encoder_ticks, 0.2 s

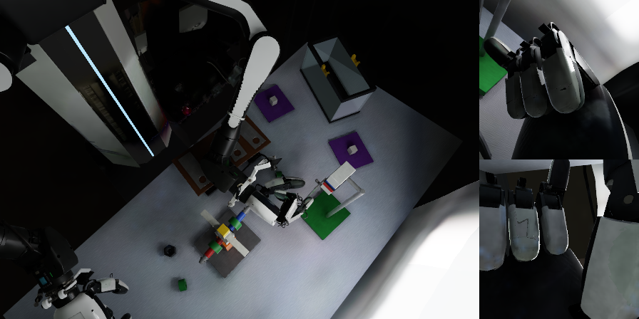R joints -68 -43 47 66 55 -61, 411 -292 74, 35 69 -63, -89 45 0, 42, tips 39 101 69, 40 35 75, 23 74 8, 39 72 -5, 53 72 -17. L joints 41 -98 77 -66 -77 -151, 497 206 107, 33 80 -51, 93 -35 6, 29, tips 30 -99 71, 31 -45 74, 19 -74 9, 32 -73 -5, 47 -73 -20. Camera 541 -50 857, -27 23 -93, 65 76 0
1275,1560,2584,2798,2671,1353,42,39,101,69,40,35,75,23,74,8,39,72,-5,53,72,-17,2511,930,2927,1300,1168,335,29,30,-99,71,31,-45,74,19,-74,9,32,-73,-5,47,-73,-20

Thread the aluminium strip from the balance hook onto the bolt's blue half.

1275,1560,2584,2798,2671,1353,48,39,100,68,40,35,74,23,74,8,39,72,-5,53,72,-17,2507,932,2919,1283,1182,331,36,30,-100,71,31,-45,74,19,-74,9,32,-73,-5,47,-73,-20
